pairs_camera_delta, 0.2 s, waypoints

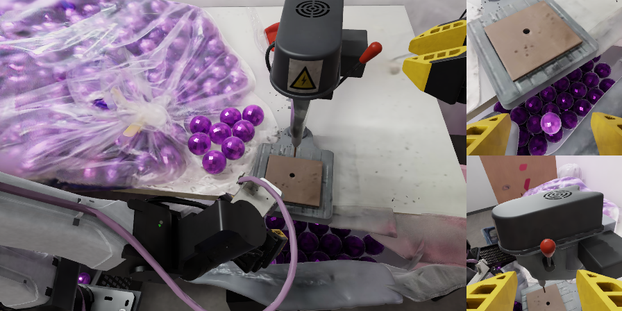R 226 -123 384, -86 -23 45, 48 -65 59, 48. L 46 116 545, 57 -7 82, 72 53 -45, 66. Camera 584, -8 -60 -80

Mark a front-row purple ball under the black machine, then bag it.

R: position x=+1 y=+1 z=+2 rotation rx=-0.6 ry=+0.3 rz=+0.3 grip=+1 | L: position x=-1 y=+0 z=-2 rotation rx=-0.1 ry=-0.1 rz=+0.1 grip=+1
